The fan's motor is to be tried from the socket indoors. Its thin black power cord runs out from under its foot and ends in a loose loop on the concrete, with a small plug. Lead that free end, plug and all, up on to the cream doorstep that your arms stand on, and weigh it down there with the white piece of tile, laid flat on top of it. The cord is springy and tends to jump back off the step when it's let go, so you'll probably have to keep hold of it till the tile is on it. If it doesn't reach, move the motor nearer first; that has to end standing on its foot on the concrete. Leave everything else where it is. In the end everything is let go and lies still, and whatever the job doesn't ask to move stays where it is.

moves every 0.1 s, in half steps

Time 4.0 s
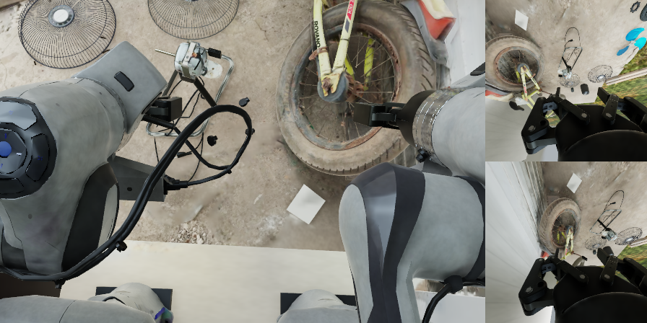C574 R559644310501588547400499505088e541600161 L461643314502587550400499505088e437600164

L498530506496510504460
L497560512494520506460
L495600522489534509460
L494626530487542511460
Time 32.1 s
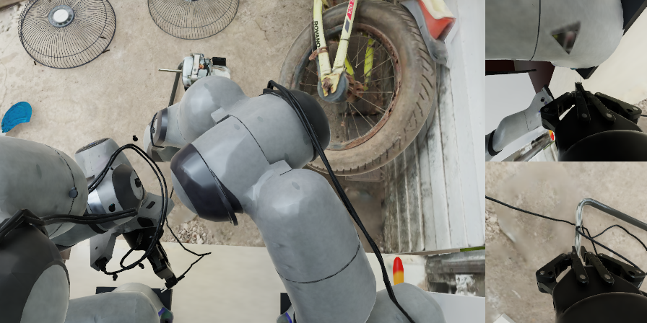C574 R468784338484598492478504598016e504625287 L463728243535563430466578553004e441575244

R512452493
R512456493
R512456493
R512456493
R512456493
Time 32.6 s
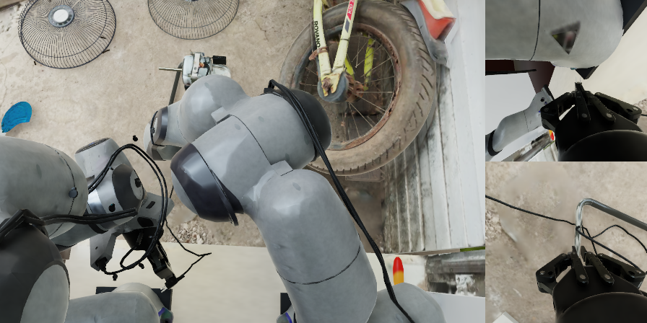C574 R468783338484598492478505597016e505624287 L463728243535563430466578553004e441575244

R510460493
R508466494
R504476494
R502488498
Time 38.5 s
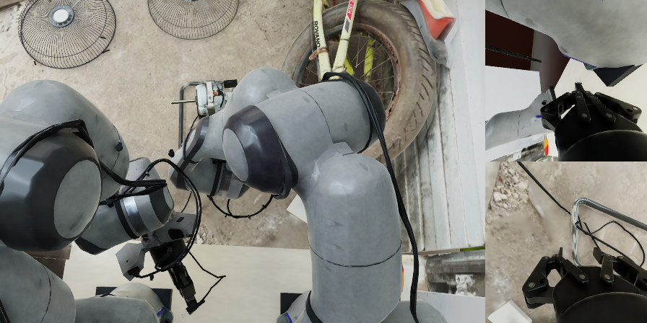C574 R483784322481598499464494593074e522621293 L474734230534545418461586531003e442586270

R619422447500472498514 L498496496
R645438426500464498500 L498496496
R657454417500460498500 L500498496
R659470419502458498500
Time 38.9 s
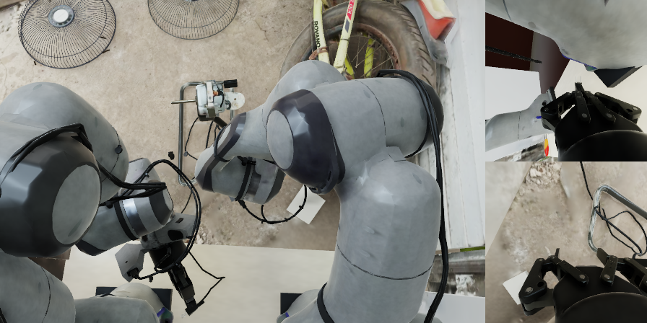C574 R500778316481598497452494588088e535613292 L474734229533546418461586532003e442585268

R653480423502458496500
R644490432502460494500
R638496438501460490500
R639504446501460488500
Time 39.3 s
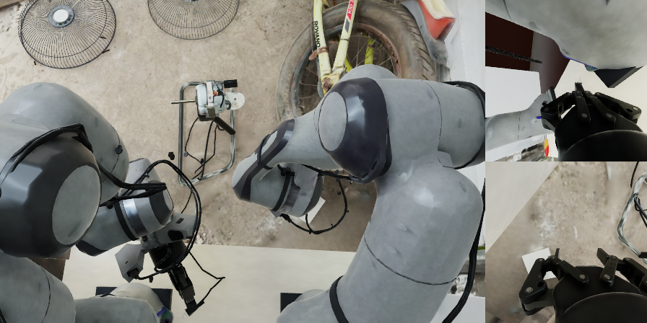C574 R524779307483598493435494576088e552613292 L474734229533546418461586532003e442585268

R639508450501462486500
R627508457503466488500
R614510461503468488500
R588508465500474492500
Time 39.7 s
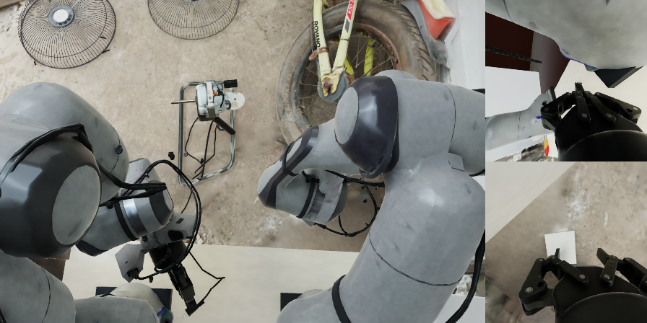C574 R541782302489599492424497565088e557613292 L474734229533546418461586532003e442585268

R570506468500480492500
R543502476500486494500
R527496484500490496500
R517492487500492496500
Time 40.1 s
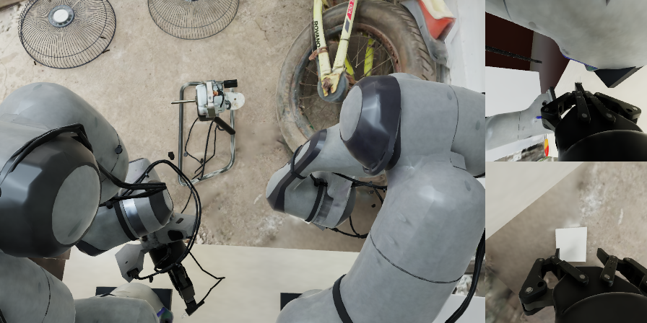C574 R546783300491599491421498561088e559615292 L474734229534546418461586532003e442585268

R517492487500494496500
R517492487500494496500
R517492487500494496500
R517492487
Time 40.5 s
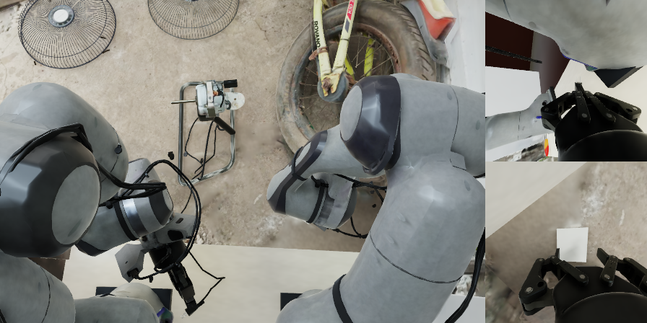C574 R547783300492599491419498559088e559615292 L474734229534546418461586532003e442585268

R515492491
R510492495
R502490500
R498490500
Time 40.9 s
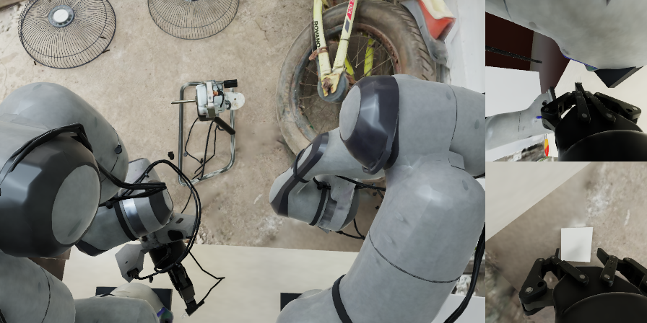C574 R549784298493599491419499559088e559615292 L474734229534546418461586532003e442585268

R498490502
R498490500
R500492500
R500494500
